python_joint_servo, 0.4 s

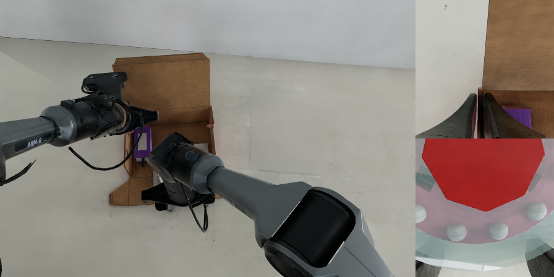R joints 54 130 -97 -3 62 43, 271 45 16, 2 -7 -100, 20 -98 8, 68. L joints -20 111 -63 41 23 -64, 436 207 71, 53 9 -84, 17 -99 1, 5. Camera 21 -21 713, 51 5 -86, 9 -100 0
right.servo_j([0.937, 2.277, -1.698, -0.053, 1.087, 0.756])
right.gripper.move(0.068)
left.servo_j([-0.355, 1.932, -1.100, 0.722, 0.396, -1.125])
left.gripper.move(0.005)

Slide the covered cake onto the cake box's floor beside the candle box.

right.servo_j([0.931, 2.204, -1.569, -0.108, 0.915, 0.860])
right.gripper.move(0.070)
left.servo_j([-0.383, 1.931, -1.075, 0.722, 0.388, -1.114])
left.gripper.move(0.000)
